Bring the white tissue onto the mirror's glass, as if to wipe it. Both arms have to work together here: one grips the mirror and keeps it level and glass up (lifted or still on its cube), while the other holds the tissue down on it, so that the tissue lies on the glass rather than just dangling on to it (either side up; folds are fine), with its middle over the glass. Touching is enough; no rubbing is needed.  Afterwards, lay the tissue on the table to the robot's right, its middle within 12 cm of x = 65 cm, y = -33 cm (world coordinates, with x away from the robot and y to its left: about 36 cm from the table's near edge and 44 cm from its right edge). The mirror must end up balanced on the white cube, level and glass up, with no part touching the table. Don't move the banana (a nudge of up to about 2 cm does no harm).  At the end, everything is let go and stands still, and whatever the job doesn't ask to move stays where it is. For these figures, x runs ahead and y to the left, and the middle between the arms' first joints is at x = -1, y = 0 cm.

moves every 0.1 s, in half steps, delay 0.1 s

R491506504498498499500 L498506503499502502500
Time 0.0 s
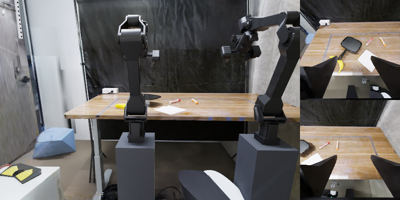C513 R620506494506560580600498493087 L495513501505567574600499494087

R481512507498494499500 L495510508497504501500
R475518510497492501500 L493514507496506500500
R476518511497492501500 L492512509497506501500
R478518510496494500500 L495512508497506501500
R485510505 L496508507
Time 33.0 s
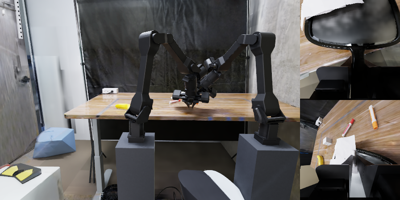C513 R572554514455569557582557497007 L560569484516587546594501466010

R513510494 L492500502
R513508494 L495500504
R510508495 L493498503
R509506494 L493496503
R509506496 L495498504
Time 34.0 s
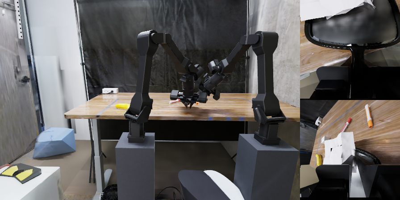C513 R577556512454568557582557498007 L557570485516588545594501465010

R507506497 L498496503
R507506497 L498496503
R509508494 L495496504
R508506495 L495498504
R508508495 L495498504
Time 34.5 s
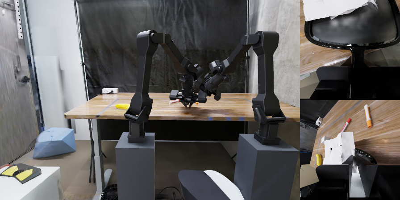C513 R578557511453568557582558499007 L557570485516588545594501465010

R509510494 L495498504
R508508495 L496498502
R505506496
R503504499 L501496503
R501506498
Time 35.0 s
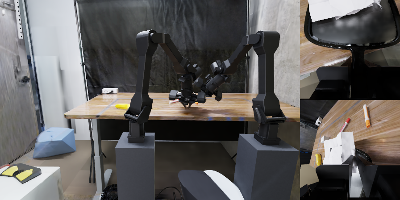C513 R579557511453567557582558499007 L556570485516588544593501465010

R501504498 L501496503
R501504498 L501496503
R504506498
R502506497
R501504498
R501504498
hold
R504492500 L491496506
R507482500 L484494511
R512474500 L477494514
R511472502501500498494 L478496512500504500491
R508470503 L479500511
R503478502 L485504505
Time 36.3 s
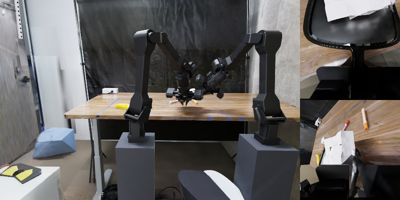C513 R581553511454569557583556498007 L551567490518587547593500464010

R505476503502500497494 L485504505
R508472503501498494494 L482504505497504501491
R510466504503498492494 L479504508
R510468504503498492494 L476502508
R510468504504500493494 L478502510496504502491
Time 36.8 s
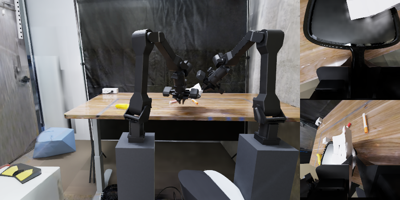C513 R583547511456570556585553499007 L548565492519586547593500463010

R510468504504500493494 L478502510496506502491
R507468504504498493494 L480502509
R507468504503498492494 L480502509
R512470507503498492494 L479504511
R516472512503498495494 L478506510497504501491
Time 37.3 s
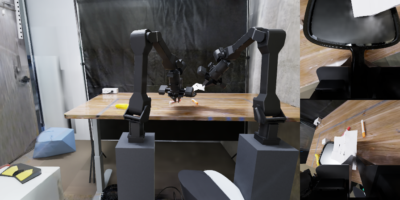C513 R586540512461572557588547501007 L542564496519587546593500462010

R517474515504498493494 L478506510497506501491
R515476514503498492494 L480506509497506501491
R515474514503498492494 L480506509
R517476515501498494494 L480506509
R515476517504500493494 L479506511497504501491
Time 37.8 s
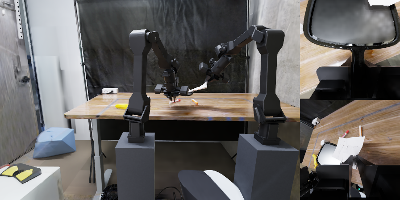C513 R590535515464573558591542503007 L537563500520587545592499460010

R515478514503500495494 L481508507497506501491
R514486516501498494494 L481510507496506500491
R518490521503498492494 L481508507496504500491
R518494523504498493494 L482508510
R518494523504498493494 L480508509496504502491
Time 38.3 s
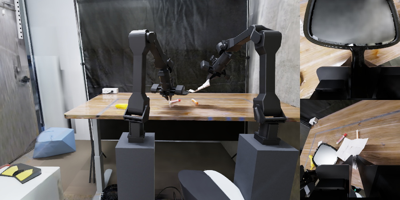C513 R594532519468574559593536505007 L532563503522587545591498459010

R518494523503498492494 L480510509496506502491
R520492524503498492494 L480510509497506501491
R520492524503500495494 L480510509
R517492522503500495494 L481510507
R517496522503498492494 L483510508
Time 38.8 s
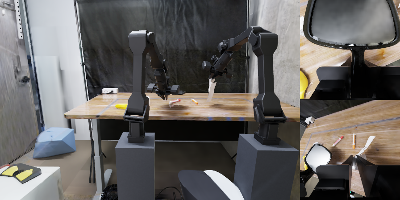C513 R600532525472575560595531506007 L526563508522587544590499457010

R518498523503498492494 L481510507496504500491
R518500523503498492494 L480510509496506500491
R518498523501498494494 L480510509497506501491
R517496525504498493494 L482510510
R517496525504498493494 L480510509
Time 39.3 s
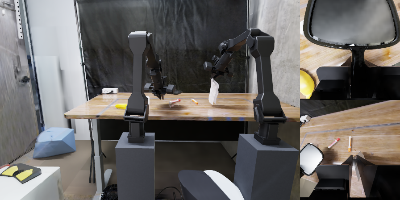C513 R604532531476576560597524508007 L521563511523587544589499455010

R518498523503500492494 L482508510496504500491
R518496523503500492494 L482510510496504500491
R517498522501498494494 L483510508496506500491
R520500524501498494494 L481510507496506500491
R520498524504498493494 L483508508
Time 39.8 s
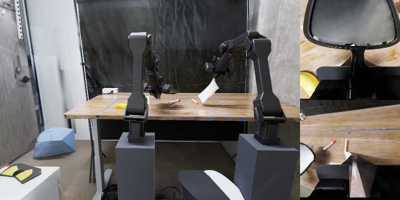C513 R608533536480577561598518509007 L516563515525587543588498453010

R518498523504498493494 L482510510
R518498523503498492494 L482510510498504499491
R520498524503498492494 L483510508
R517498525503498492494 L483510508496504500491
R517498522503498495494 L483508508496504500491
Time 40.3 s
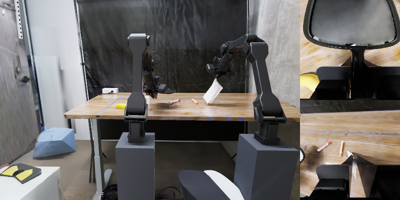C513 R614534543484577562599511512007 L511564519525587542587498451010

R518500521503500495494 L483508508496506500491
R519506519501500494494 L484510511497506498491
R522506518503498492494 L484510511
R522506518503498492494 L482510510
R522508518504498493494 L482508510497504501491
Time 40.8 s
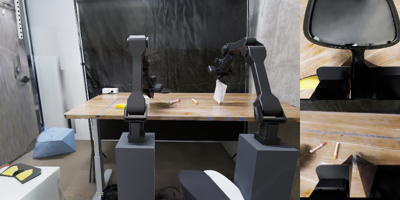C513 R619536547487577562599506513007 L506564522527587541586497450010

R521506520504498493494 L483508508497506501491
R521508520503498495494 L480510509
R521506520503500495494 L483510508
R520510513 L485508509497504498491
R520514510 L485508509497504498491
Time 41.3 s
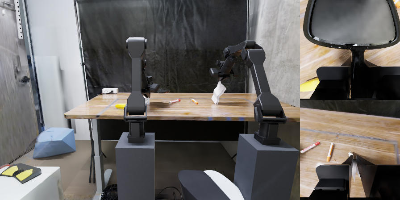C513 R624539551490577563599502514007 L500564526527587541585498448010

R519516507 L482510510
R518518509 L483510508497504498491
R518516509 L484510511497506498491
R518518509 L484508511497506498491
R519518507 L485510509
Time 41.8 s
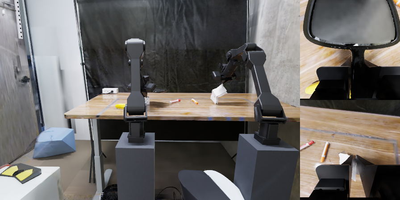C513 R629544552491577564599501513007 L495564530529587540584497446010

R517518506 L485508509
R517518506 L485508509498504499491
R517518506 L485510509498506499491
R518520504 L485512509497506498491
R517520503 L485512509497504498491
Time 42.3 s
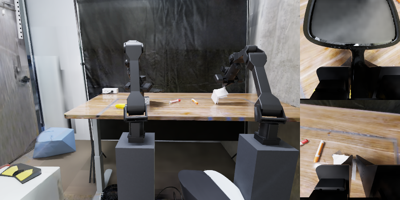C513 R634550554490577564599501513007 L490564534530587539583497444010

R518520504 L485512509
R518520504 L484512511497504498491
R517522503 L485512509497506498491
R516522505 L485510509497504498491
R516520505 L490516505
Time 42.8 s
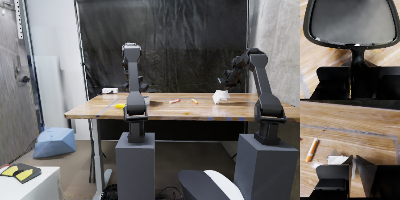C513 R639555554490577564599501513007 L485565537530587538582497442010

R518518504 L497520501
R518520504 L501524498
R518520504 L501524498
R517518503 L500524500
R518518504 L500524500
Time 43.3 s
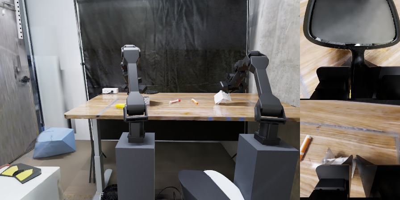C513 R644561555490577564599501513007 L483568538531587538582497442010

R516520505 L502524501
R518518504 L501524498
R518516504 L502522497
R516518505 L505518496
R516518505 L506518494
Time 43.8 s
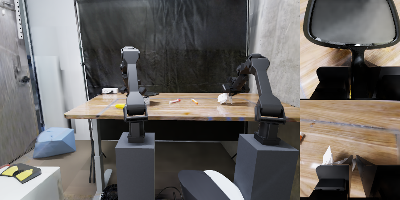C513 R648567555490577564599502513007 L482572539531587538582497442010

R514514504 L506518494
R514512504 L506518494
R511512505 L506516494
R510512504 L506516494
R507508504 L506514494
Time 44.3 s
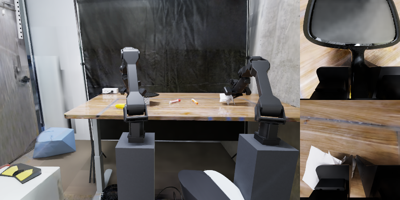C513 R651571556490577564599502513007 L482573539531587538582497442010

R508508503 L506514494
R510506504 L506514494
R505506503 L506514494
R505504503 L506514494
R503506502 L506512494
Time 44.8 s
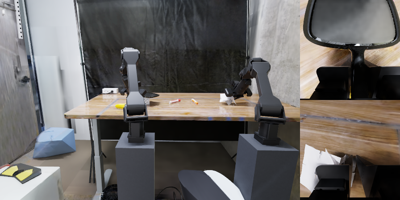C513 R653573556490576564599502513007 L482574539531587538582497442010

R505506503 L506514494
R506502501 L506516494
R506502501 L506514494
R505504503 L506512494
R503506502 L506514494
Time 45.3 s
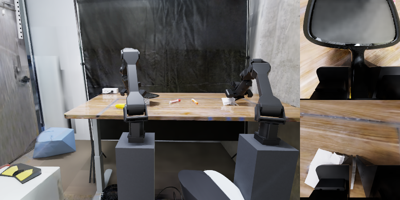C513 R655575556490577564599502513007 L482575539531587538582497442010

R503504502 L506514494
R505504503 L506514494
R505504503 L506514494
R505502503 L506512494
R503502502 L507512493
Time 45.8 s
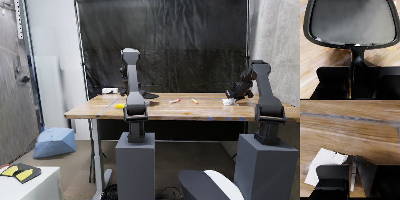C513 R656576557490576564599502514007 L482576539531587538582497442010

L506512494
L506510494
L506510494
L506510494
L505508496
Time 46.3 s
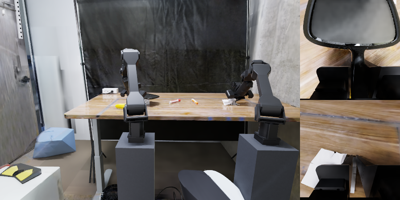C513 R656576557490576564599502514007 L482577539531587537581496442010

L502504497
L500500500
hold
hold
hold
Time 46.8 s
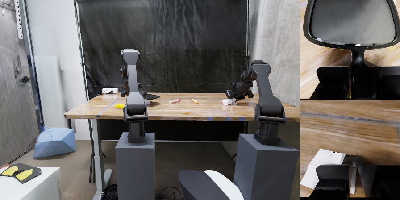C513 R656576557490576564599502514007 L483577538532587537581495442010

hold
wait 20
R500500500500500500533 L500500500500500500538
R498502499498500499533 L503500499500500500538
R499500502500500500528 L500500500500500500532
R500500500500500500506 L500502500500500500510
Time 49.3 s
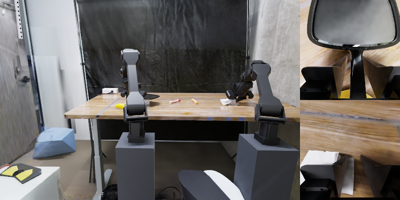C513 R656577557490577563599502513042 L483577539532587537581495442051

hold
hold
hold
hold
R499472497 L497472493497502501500
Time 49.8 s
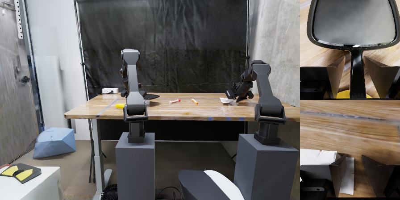C513 R656577556490577564599502513039 L483577539532587537581495442048

R500446493 L493442489496502502500
R504420474 L488408485495500504500
R507412459 L487394483494500506500
R510426454 L486400484496502507500
R507438459 L489416484494502506500
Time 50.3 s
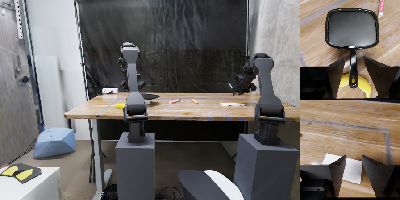C513 R658559550491576564599501513039 L480557535530590533580495441048

R503468476 L494454491
R498492492 L499484497
hold
hold
hold
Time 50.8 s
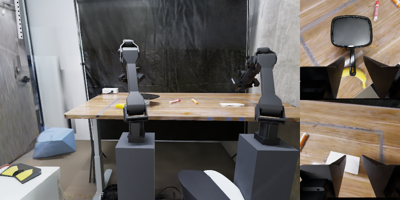C513 R658555547490576564599501513039 L479551535529591531580495441048

hold
hold
hold
hold
hold
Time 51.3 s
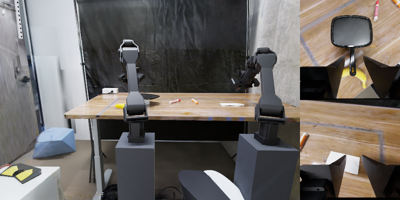C513 R658555547490576564599501513039 L479551535528591531580495441048

hold
hold
hold
hold
hold
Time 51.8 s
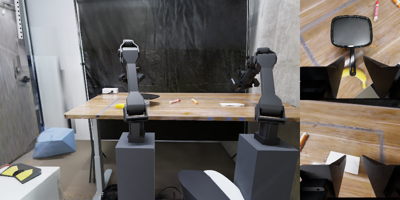C513 R658555547490576564599501513039 L479551535528591531580495441048

hold
hold
hold
hold
hold
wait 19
done
